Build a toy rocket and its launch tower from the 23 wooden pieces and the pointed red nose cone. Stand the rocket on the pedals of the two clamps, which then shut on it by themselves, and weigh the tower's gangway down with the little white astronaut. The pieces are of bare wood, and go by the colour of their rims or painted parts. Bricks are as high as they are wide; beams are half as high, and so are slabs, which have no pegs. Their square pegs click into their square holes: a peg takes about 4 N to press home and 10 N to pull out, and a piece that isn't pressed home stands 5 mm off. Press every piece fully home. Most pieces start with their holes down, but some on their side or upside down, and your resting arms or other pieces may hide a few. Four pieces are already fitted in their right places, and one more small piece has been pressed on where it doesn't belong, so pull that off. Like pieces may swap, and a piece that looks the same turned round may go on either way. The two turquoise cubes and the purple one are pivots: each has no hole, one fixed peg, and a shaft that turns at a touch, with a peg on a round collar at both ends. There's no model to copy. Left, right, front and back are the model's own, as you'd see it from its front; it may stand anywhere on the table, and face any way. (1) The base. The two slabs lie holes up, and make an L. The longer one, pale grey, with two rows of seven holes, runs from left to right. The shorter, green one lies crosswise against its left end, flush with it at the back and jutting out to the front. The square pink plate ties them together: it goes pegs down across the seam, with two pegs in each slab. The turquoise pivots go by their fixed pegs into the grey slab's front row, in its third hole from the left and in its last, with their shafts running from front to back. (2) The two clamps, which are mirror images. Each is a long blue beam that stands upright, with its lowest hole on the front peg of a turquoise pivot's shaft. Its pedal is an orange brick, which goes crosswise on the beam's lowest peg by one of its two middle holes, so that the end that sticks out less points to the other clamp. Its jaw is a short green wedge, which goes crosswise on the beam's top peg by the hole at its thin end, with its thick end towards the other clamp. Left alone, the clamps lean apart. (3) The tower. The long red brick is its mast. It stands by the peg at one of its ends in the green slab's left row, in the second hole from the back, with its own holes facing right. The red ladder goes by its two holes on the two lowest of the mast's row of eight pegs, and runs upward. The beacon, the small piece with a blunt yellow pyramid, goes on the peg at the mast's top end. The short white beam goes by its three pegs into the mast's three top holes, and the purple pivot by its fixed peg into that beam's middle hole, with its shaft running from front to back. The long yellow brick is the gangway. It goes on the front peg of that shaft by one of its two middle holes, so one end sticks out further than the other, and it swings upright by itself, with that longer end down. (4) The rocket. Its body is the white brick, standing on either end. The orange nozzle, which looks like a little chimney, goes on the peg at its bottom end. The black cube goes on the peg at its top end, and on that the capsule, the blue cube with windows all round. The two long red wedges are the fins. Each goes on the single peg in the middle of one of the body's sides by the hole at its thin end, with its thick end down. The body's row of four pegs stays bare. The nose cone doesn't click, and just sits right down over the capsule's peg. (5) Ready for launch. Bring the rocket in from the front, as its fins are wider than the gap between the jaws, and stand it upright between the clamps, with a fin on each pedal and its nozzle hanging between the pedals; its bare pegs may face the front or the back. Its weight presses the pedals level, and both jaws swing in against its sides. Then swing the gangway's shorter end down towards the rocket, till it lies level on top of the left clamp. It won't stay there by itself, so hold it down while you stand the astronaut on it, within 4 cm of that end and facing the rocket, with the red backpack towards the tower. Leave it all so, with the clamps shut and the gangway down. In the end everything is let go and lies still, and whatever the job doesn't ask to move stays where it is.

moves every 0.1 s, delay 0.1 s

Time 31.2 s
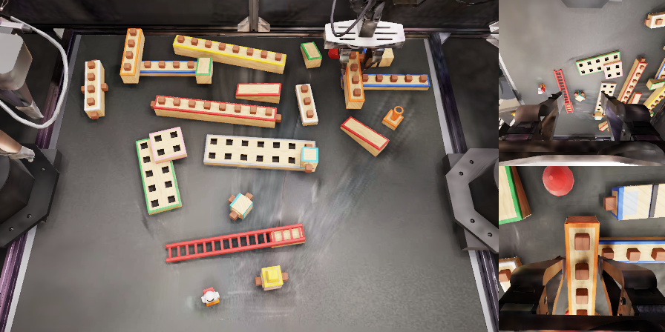C566 R554672384501600499400501501031 L429612312531595500501500600050

R501509495
R502509495
R503509495
R500500500500500500490
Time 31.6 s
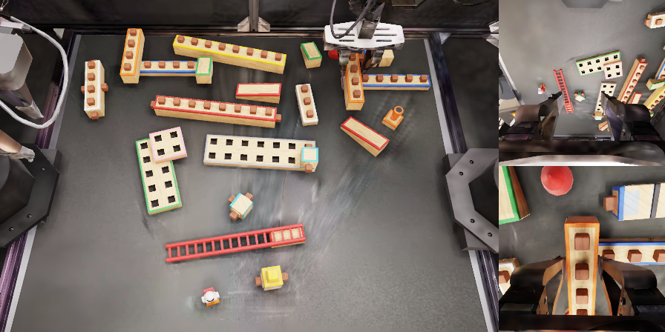C566 R555672384501600499400501501031 L429612312531595500501500600050

R500500500
R501500499
R501499499
R500498500
hold
R501498499
R500498500
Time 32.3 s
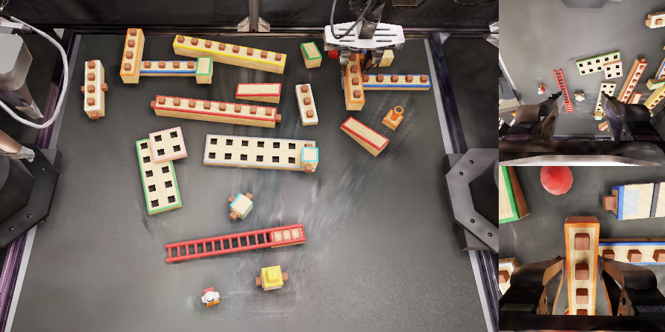C566 R555672383502600499400502501031 L429612312531595500501500600050

R499498501
R499498501
R499498502
R499498502
